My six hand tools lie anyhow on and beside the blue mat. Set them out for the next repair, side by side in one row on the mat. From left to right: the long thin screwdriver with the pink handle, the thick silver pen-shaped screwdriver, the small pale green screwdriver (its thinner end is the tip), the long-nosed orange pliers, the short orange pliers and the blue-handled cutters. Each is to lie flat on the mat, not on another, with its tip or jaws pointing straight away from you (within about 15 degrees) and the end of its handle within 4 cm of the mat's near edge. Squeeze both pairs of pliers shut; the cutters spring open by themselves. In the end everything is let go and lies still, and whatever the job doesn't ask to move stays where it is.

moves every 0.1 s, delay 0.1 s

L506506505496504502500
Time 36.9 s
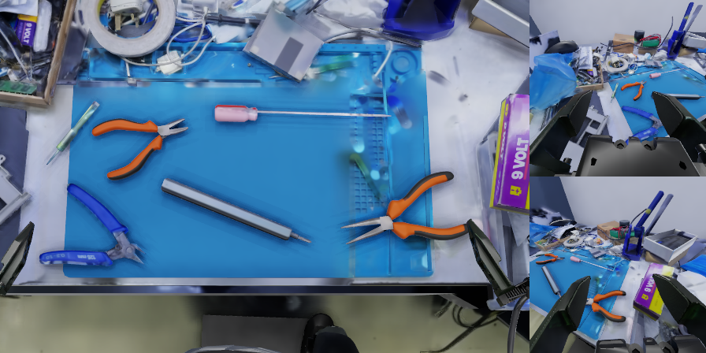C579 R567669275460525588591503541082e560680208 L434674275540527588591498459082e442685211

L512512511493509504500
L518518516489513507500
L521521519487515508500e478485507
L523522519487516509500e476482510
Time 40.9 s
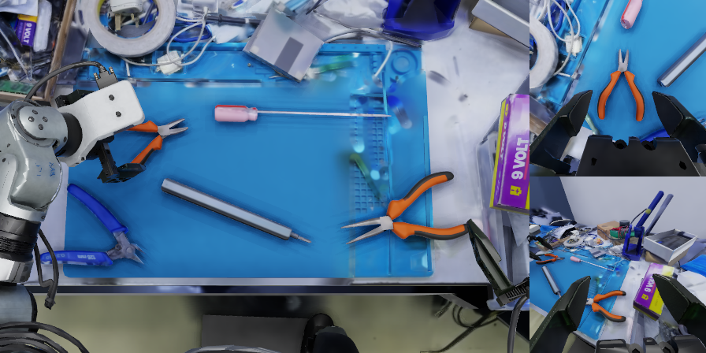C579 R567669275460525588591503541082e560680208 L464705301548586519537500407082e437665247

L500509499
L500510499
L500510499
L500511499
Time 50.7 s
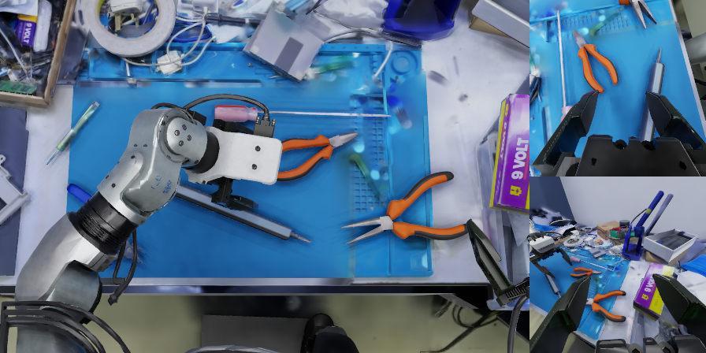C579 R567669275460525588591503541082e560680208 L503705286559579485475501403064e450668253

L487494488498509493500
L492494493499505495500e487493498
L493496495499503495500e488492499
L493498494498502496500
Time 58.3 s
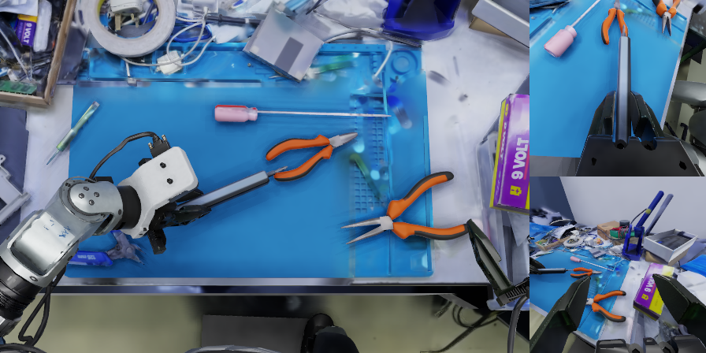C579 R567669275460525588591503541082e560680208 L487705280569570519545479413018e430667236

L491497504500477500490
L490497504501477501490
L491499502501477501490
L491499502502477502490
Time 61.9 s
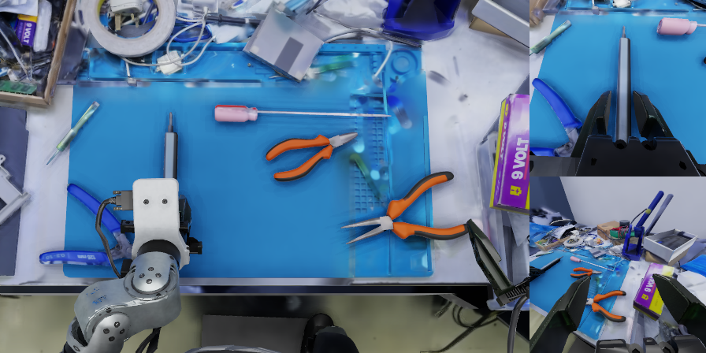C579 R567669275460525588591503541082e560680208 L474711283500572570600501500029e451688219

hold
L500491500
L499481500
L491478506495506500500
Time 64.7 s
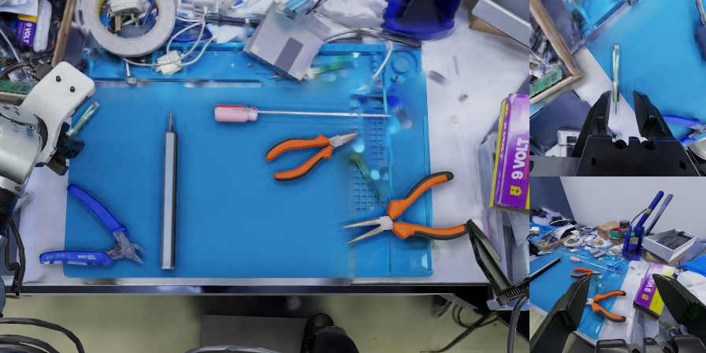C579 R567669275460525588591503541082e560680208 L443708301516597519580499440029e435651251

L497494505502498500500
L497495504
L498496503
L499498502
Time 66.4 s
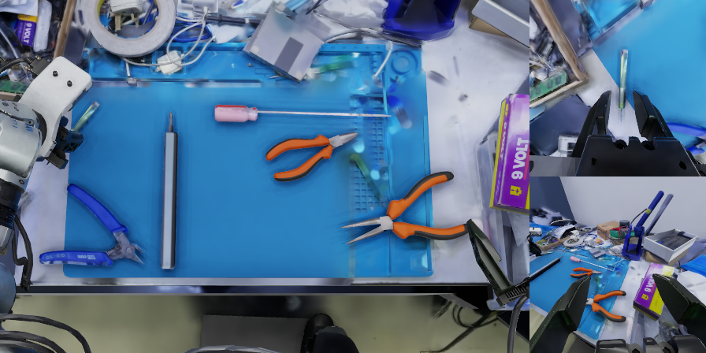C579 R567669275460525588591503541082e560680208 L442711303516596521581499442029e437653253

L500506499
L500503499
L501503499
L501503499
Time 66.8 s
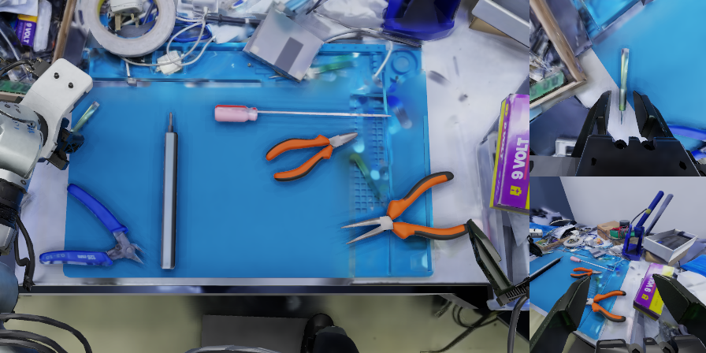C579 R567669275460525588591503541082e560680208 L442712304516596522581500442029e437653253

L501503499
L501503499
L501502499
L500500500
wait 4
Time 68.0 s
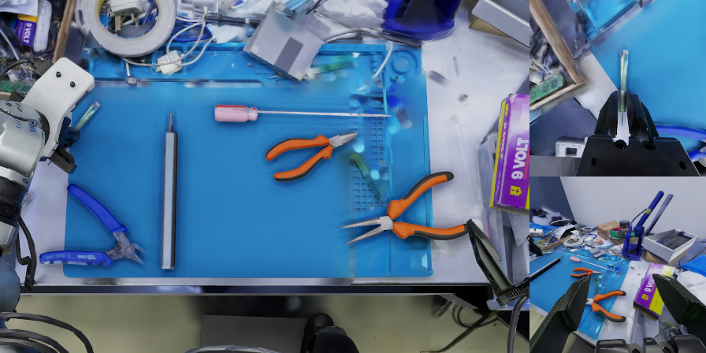C579 R567669275460525588591503541082e560680208 L442712304516596521581500441010e437653253

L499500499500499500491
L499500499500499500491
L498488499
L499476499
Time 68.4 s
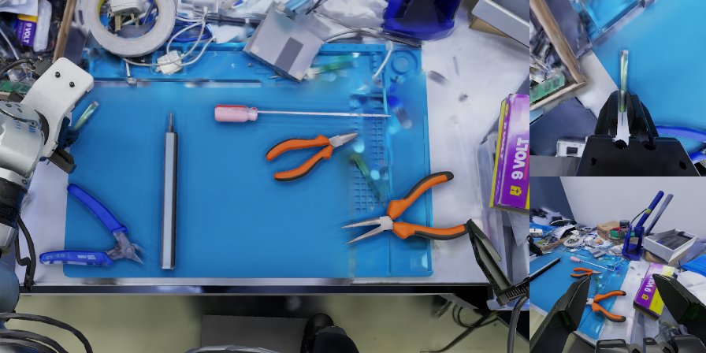C579 R567669275460525588591503541082e560680208 L441712303514597522582501442010e437653253

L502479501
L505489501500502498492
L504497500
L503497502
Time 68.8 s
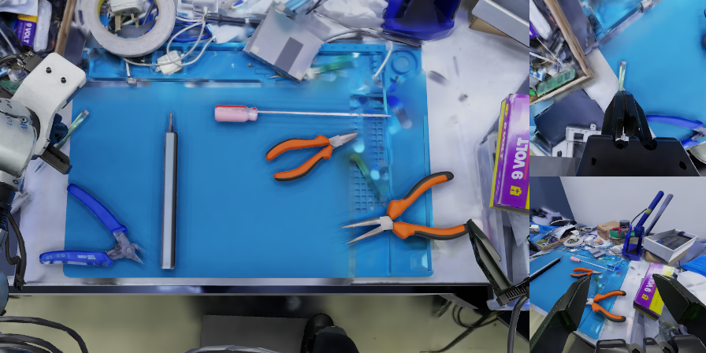C579 R567669275460525588591503541082e560680208 L441707303515597521582500442000e436650252

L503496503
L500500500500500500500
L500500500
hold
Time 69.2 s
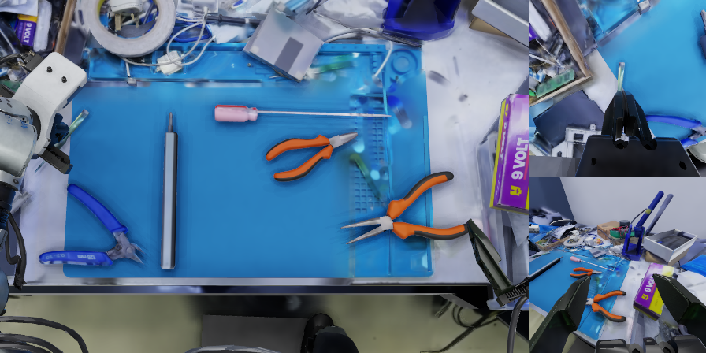C579 R567669275460525588591503541082e560680208 L441707303515597521582500442000e436650252

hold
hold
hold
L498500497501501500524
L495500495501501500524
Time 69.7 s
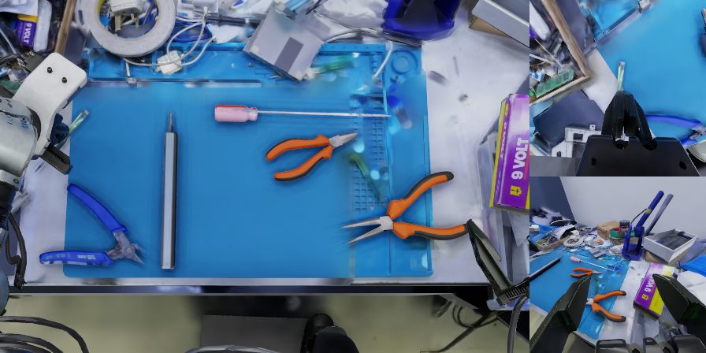C579 R567669275460525588591503541082e560680208 L441707303515597521582500442007e435650252

L496500493501501499516
L498500495
L498501495
L497500495
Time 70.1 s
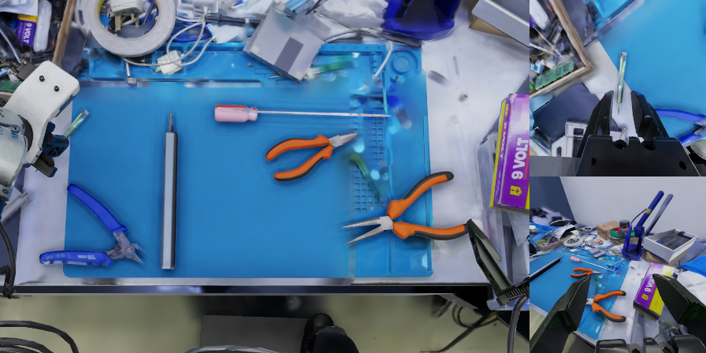C579 R567669275460525588591503541082e560680208 L439707300515597521581500442023e433650250

L496500495
L498500496
hold
hold
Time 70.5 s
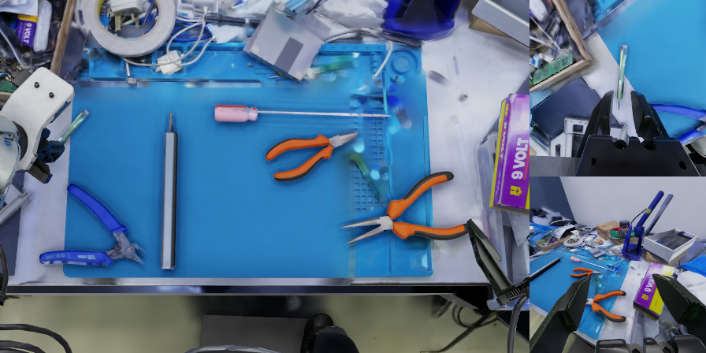C579 R567669275460525588591503541082e560680208 L438707299515597521581500441023e432650248

hold
hold
hold
hold
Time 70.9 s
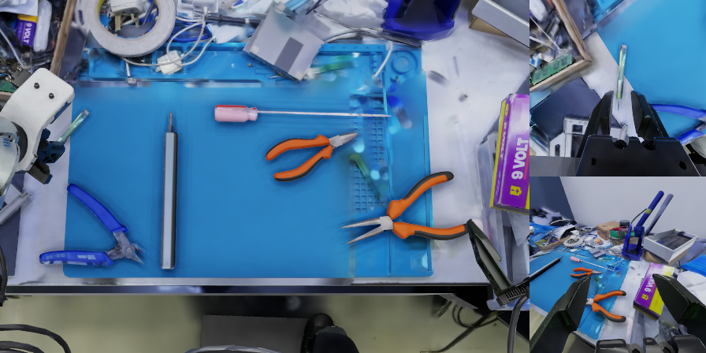C579 R567669275460525588591503541082e560680208 L438707299515597521581500442023e431650248

hold
L499502500
L499505501
L499507501500501500500
L499508501
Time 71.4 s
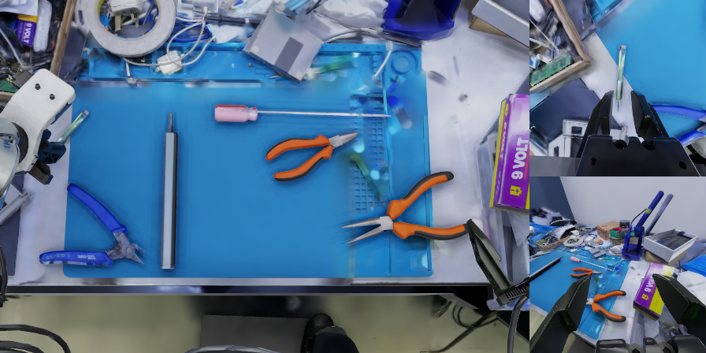C579 R567669275460525588591503541082e560680208 L438708299516596522581500441023e432651248

L499508500
L499508501500502501500
L498508501
L498509501
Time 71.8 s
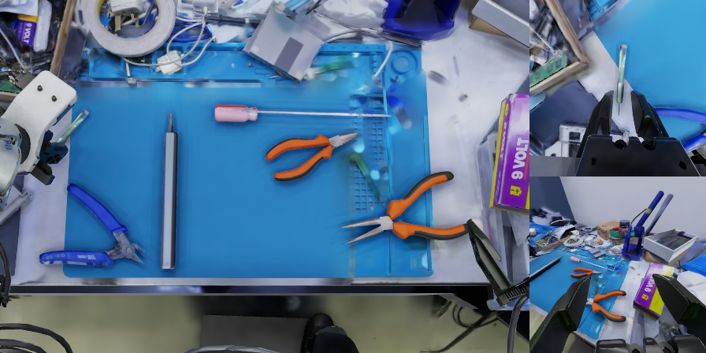C579 R567669275460525588591503541082e560680208 L438711300517596522580500440023e432652248

L498509500
L499508500499501500500
L499505500
L499503500
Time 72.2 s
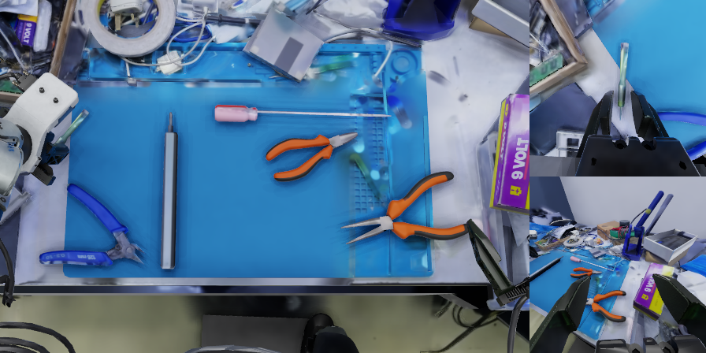C579 R567669275460525588591503541082e560680208 L438713300518596522580499439023e433653249

L499503499
L500503499
L500503499
L500503498
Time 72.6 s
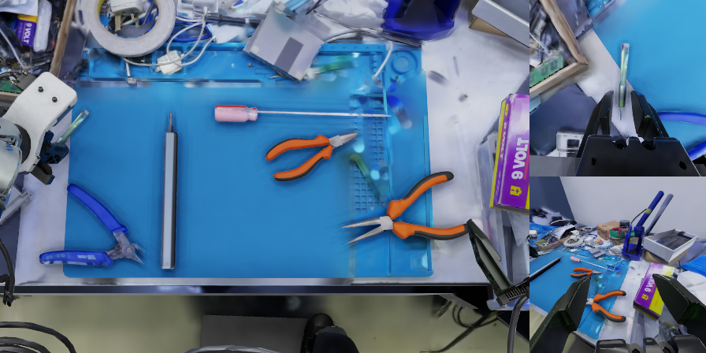C579 R567669275460525588591503541082e560680208 L438713300518596522579499439023e433653249

L500500500500500500500
hold
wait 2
L500500500500500500477
L500500500500500500477
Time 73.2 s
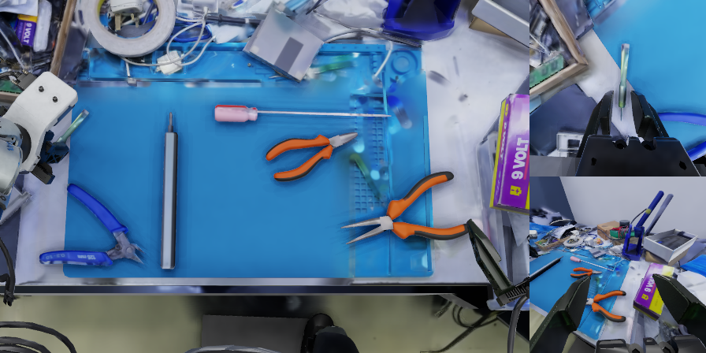C579 R567669275460525588591503541082e560680208 L438713300517596522579500439010e433653249

L500500500500500500490
L500500500500500500491
L500500500500500500491
hold
L500488500
L500476500
L501479500
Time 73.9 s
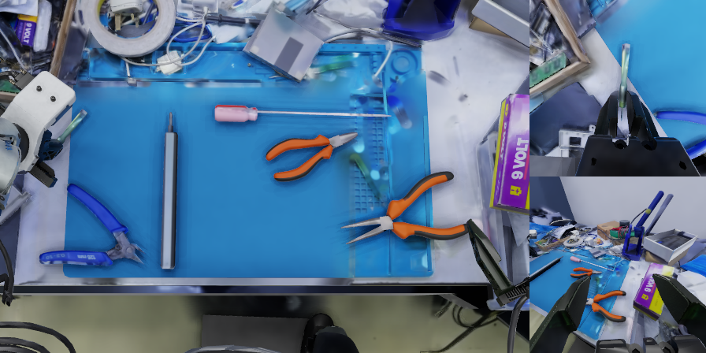C579 R567669275460525588591503541082e560680208 L437709300517596522580500440010e432652249

L502490500
L501498500
L500498501
L500497501
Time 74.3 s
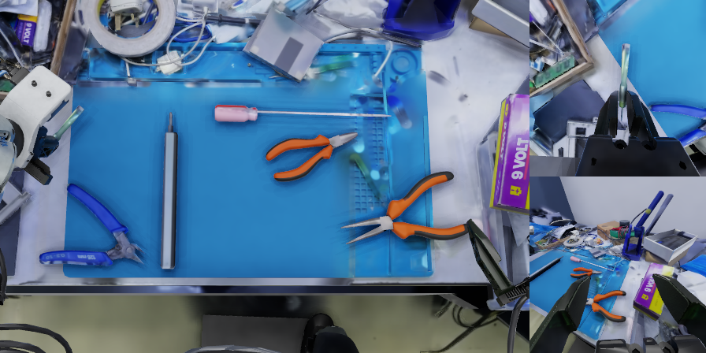C579 R567669275460525588591503541082e560680208 L437707300517596521580499439010e432650248

L500497501
L501497501
L501498501
hold
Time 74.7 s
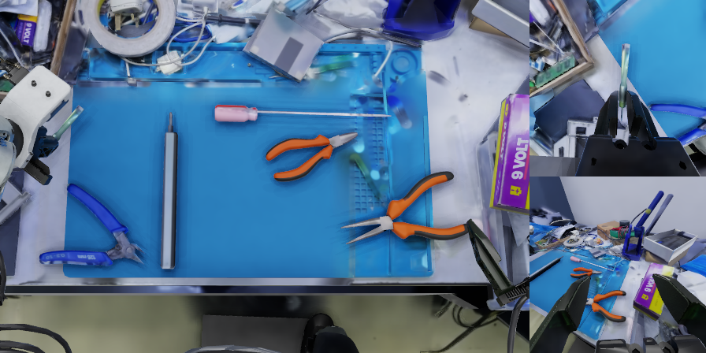C579 R567669275460525588591503541082e560680208 L437707300517596521579500439010e432650248

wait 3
L505496498500507500491
L510492496500514500491
L513494494500521501491
L514499492499523501491
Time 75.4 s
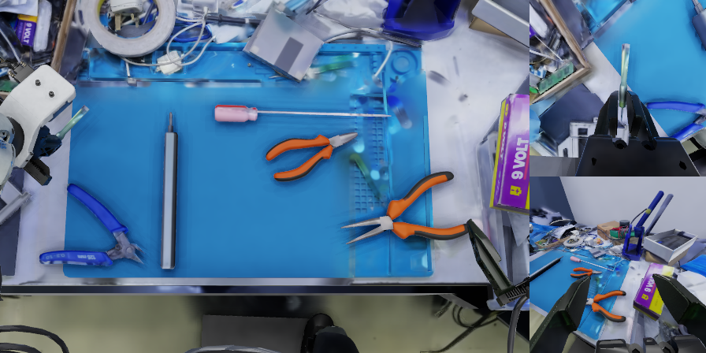C579 R567669275460525588591503541082e560680208 L440704299521596520571499430010e431649248

L514501492499523501491
L515501492500523501491
L514501492500524501491
L515502492500524501491
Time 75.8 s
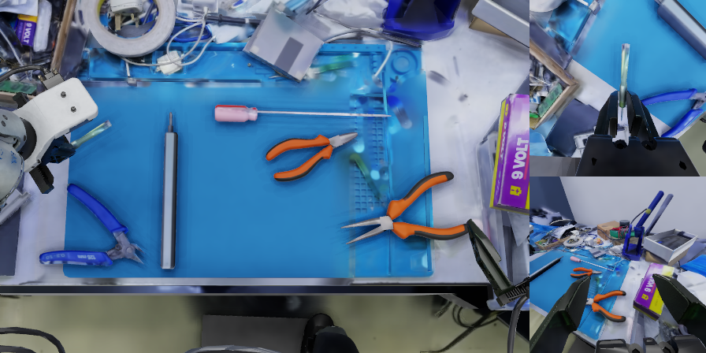C579 R567669275460525588591503541082e560680208 L446704297525596513550499413010e430648247

L514502492500524501491
L514501492500523501491
L514501492500523501491
L514501493500523501491
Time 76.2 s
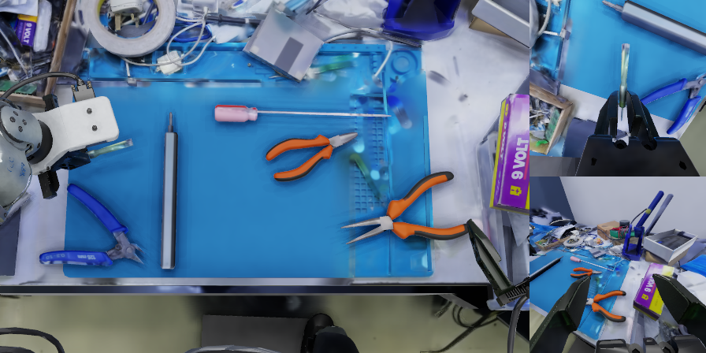C579 R567669275460525588591503541082e560680208 L451704294528596506524499403010e430648247

L515502492500524501491
L516502492500524501491
L515502492500524501491
L516501492500524500491
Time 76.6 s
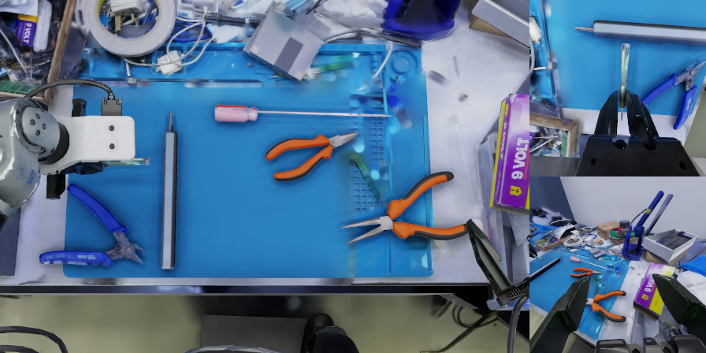C579 R567669275460525588591503541082e560680208 L456704292528596498496499400010e431648248

L515501492500524500491
L514501492500523500491
L514502492500523501491
L514502492500523501491
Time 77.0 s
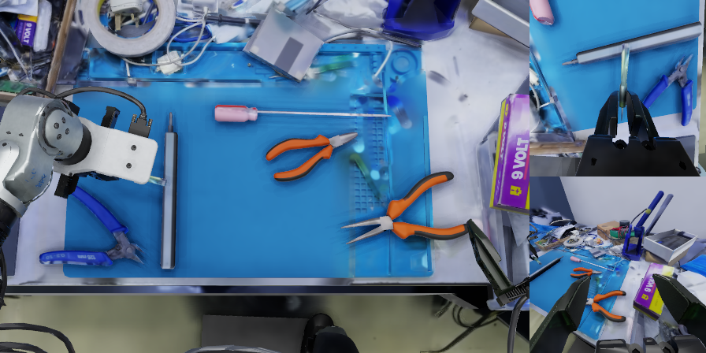C579 R567669275460525588591503541082e560680208 L462704289527596491469500405010e433649250

L514502492500523501491
L514501492500523501491
L514501492500523501491
L514501493500524500491
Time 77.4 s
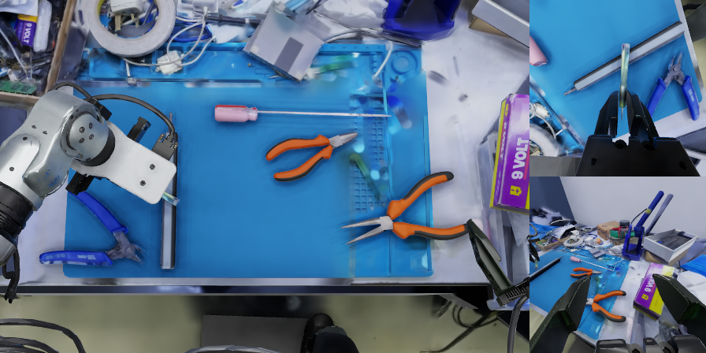C579 R567669275460525588591503541082e560680208 L467704287523596484444500417010e436650252

L513502492500523500491
L513501492500523500491
L513501492500523501491
L514501493500523501491
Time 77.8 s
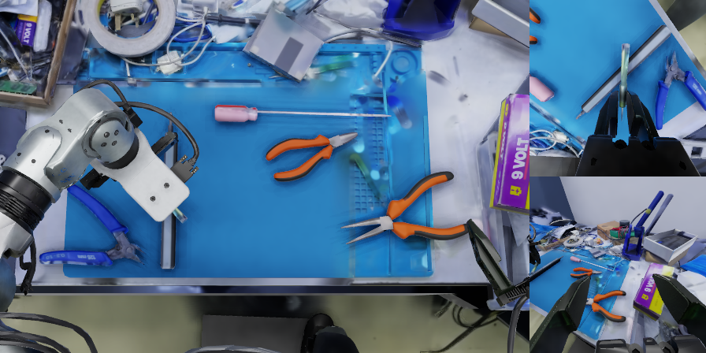C579 R567669275460525588591503541082e560680208 L472704284518596479423500436010e439650255

L513502493500523501491e515495510
L513502492499523501491e516494510
L513502490498523500491
L513503489498523500491
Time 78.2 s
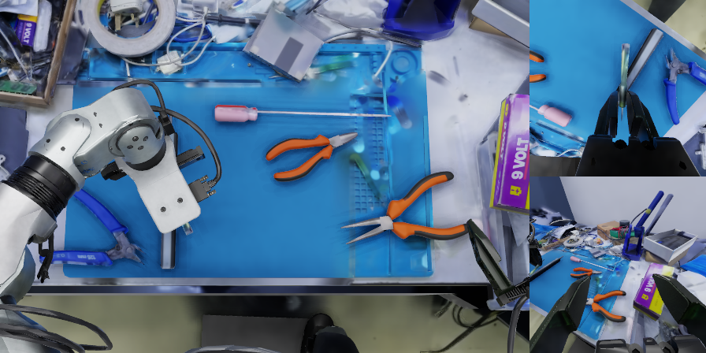C579 R567669275460525588591503541082e560680208 L477704282511596475408500460010e445649259

L513504492499523500491
L513506493500523500491
L511509494500520501491e519498507
L508509495501516501491e517496506
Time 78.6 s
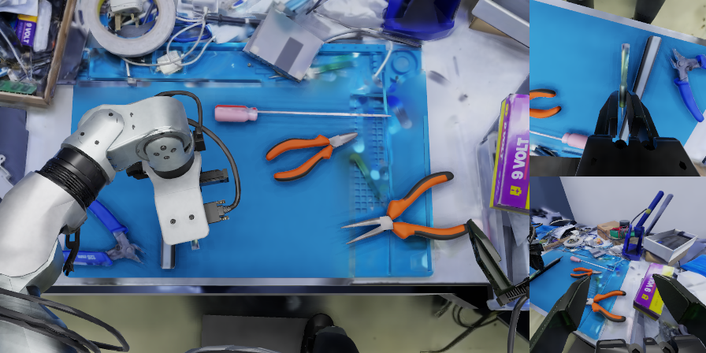C579 R567669275460525588591503541082e560680208 L482706280504596472401500486010e451650261

L505510495500513501491
L504510494499510500491
L502509498499506501491
L500509498
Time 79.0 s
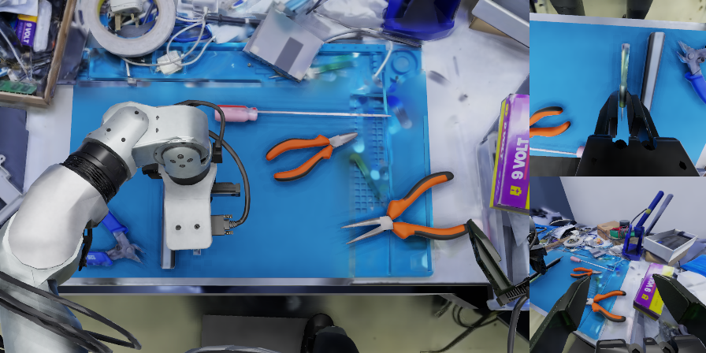C579 R567669275460525588591503541082e560680208 L484709278500596473400500499010e455650262

L499509499
L499509499e505498501
L500509499e506498501
L500506499
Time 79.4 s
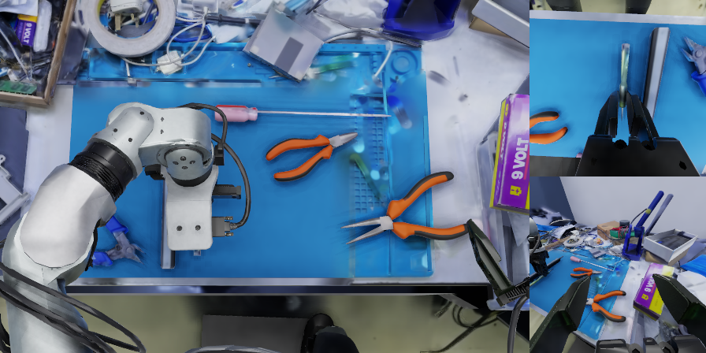C579 R567669275460525588591503541082e560680208 L484711279500596473400499500010e457651263

L501503498
L501501498
L501501498
hold
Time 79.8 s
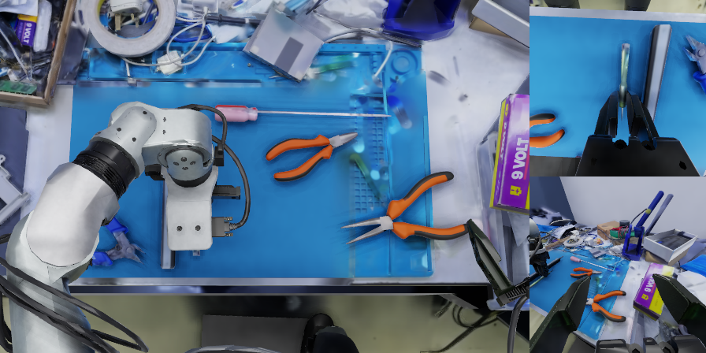C579 R567669275460525588591503541082e561679208 L484712279500596472400499499010e457650263

R497506501497493498494 L501501499500500500514
R493512501493486497494 L501500499500500500513
R491516501491481495500 L499492499500500500510
R491518501491481495500e521482496 L497483500
R491519501491481494500e521481496 L492475499500494500500
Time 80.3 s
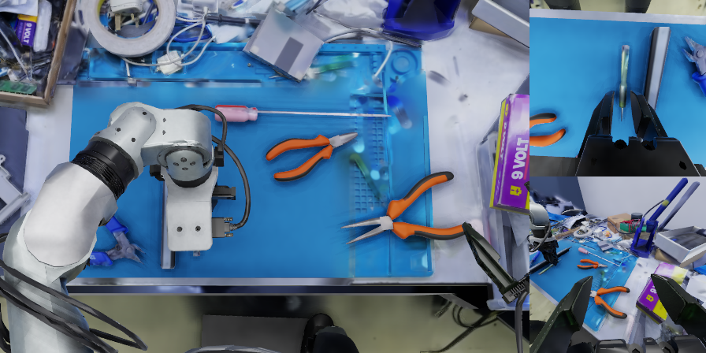C579 R565673275446535576582502557076e566676209 L483709279500596473400499499021e455648262

R489518501492480495500 L486473497500489499500
R489516502493480495500 L479479496499483499500
R490516501493480494500 L477487495499482499500
R492517501494481492500e515482510 L475491496499480499500e473484486
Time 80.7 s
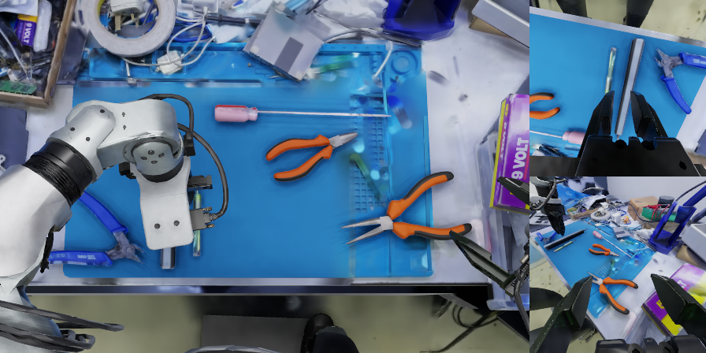C579 R561679276432546557566503575076e572670210 L475702278505596473402499480021e445642259

R493518500494481491500e515480510 L474491497500480499500e474484484
R491516500495480492500 L473492496500479500500
R490516502495481493500 L472493495499479500500
R492516501496481492500 L473492497500479500500
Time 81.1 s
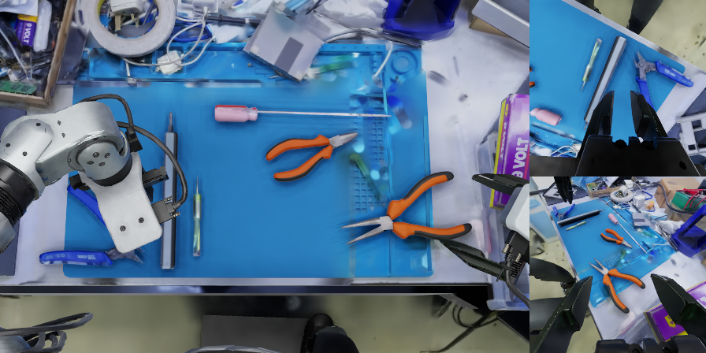C579 R557685276426557537546502589076e576664216 L464698277511596476411499455021e436637253

R494517500496481490500 L473492498500479499500
R494516500497481490500 L473492498500479499500
R493515501497481491500 L473492498500479500500
R493516501498481491500 L472491498500479500500
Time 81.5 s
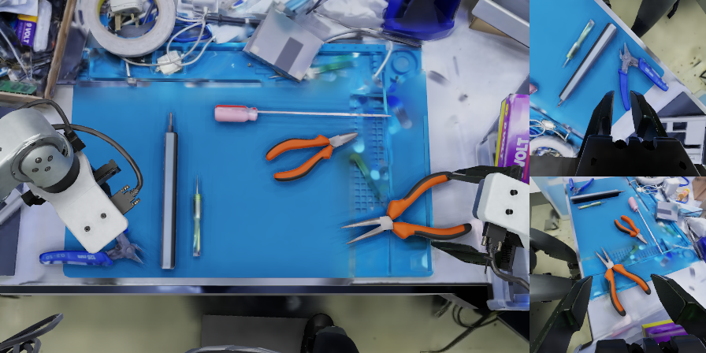C579 R555691276428568516524502597076e577660223 L453695276517597480426499433021e430635246

R493516501498481491500 L472491499500479500500
R496511500499488494500 L482495499500487500500
R498510500500489494500 L484496500500488500500
R497509501501489494500 L483495500500488500500
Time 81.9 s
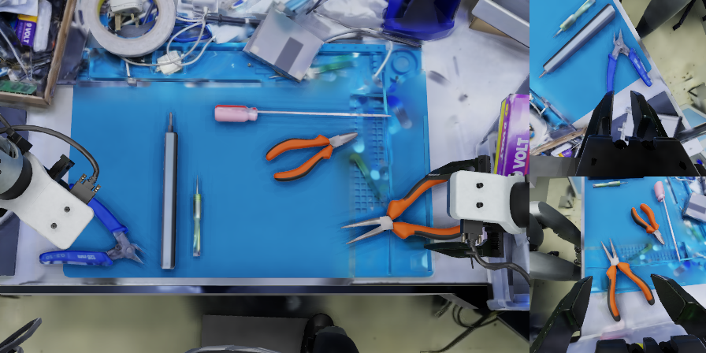C579 R553696275433574501505503600076e576657229 L446693276520597484440499420021e426634240

R497507503501489494500 L482495500500488500500
R497509502501488493500 L490497501500493500500
R497509503501488493500 L496499501500497500500
R497509504502488493500
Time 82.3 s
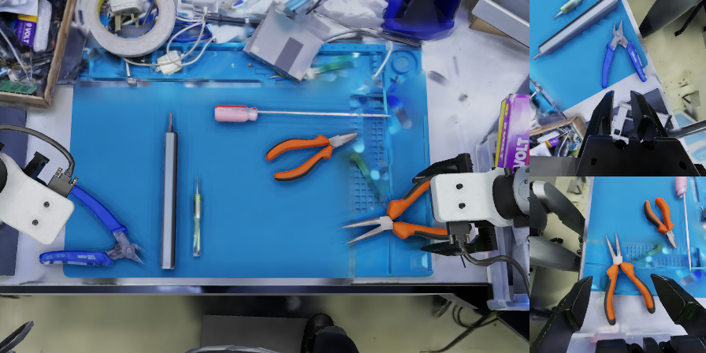C579 R551700276440580492490502599076e575656233 L441692276522597486449499414021e425633238

R499505503501493496500
R500503503502494497500
R499502503502494497500e499492508
R498503505503493496500e498491509
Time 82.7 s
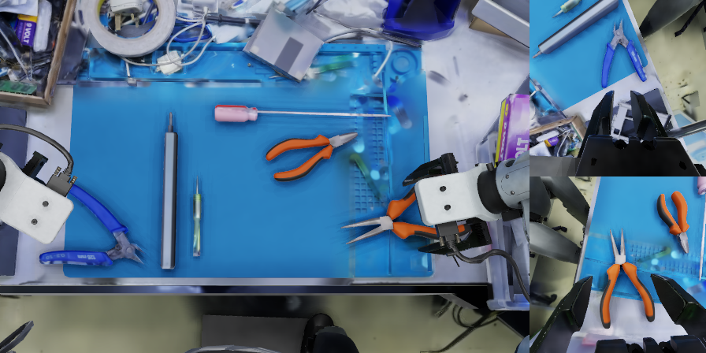C579 R551702275446583487480502598076e574656236 L441692276522597486449499414021e425633238

R497503504502493497500
R497504504502493497500
R498501505502496498500
R501499505502499499500
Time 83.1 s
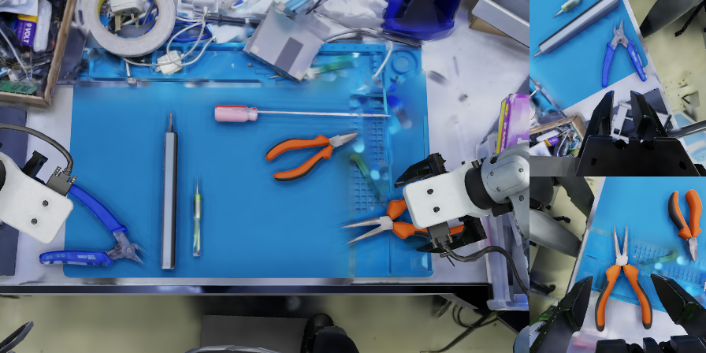C579 R550705275450585482471503596076e573654239 L441692276522597486449499414021e425633238

R501497505e501493503
R500496505e501493503
R498495505
R498496505
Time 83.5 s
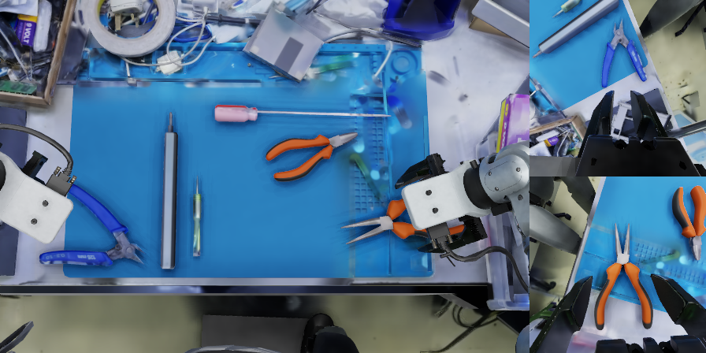C579 R550705275451585482471503596076e573653239 L441692276522597486450499414021e425634238

R499495505
R500497504
R500498502
hold
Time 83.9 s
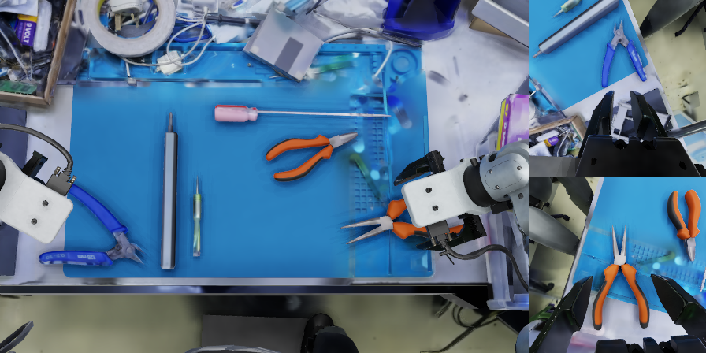C579 R550704277450585484472501596076e573653239 L441692276522597486450499414021e425634238

hold
hold
hold
hold
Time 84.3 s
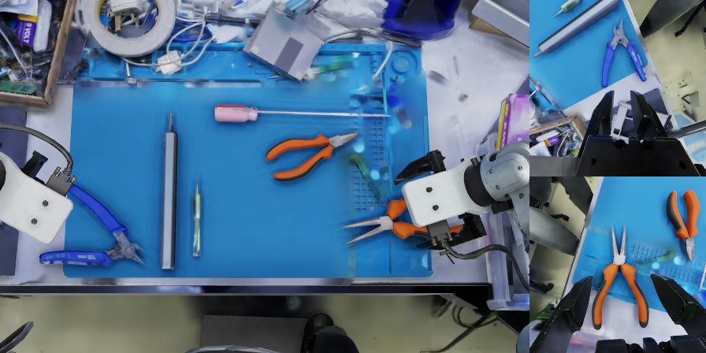C579 R550704276450585484472501596076e573653239 L441692276522597486450499414021e425634238

R501503500500499500504
R501506500
R502508500
R502509499
R502509499e499498503
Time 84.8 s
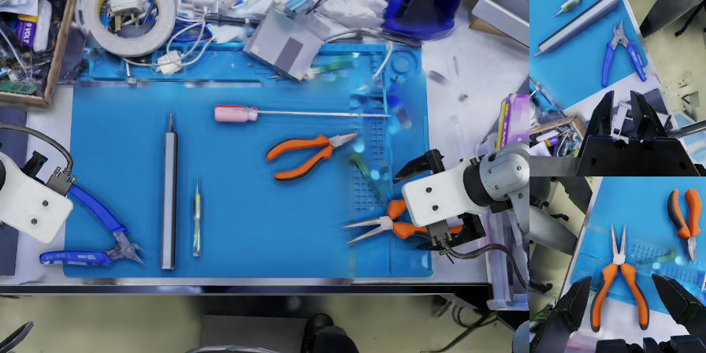C579 R550706277449585484471501596080e572654240 L441692276522597486450499414021e425634238

R502510498e499497503
R501510497
R501511497
R500509498
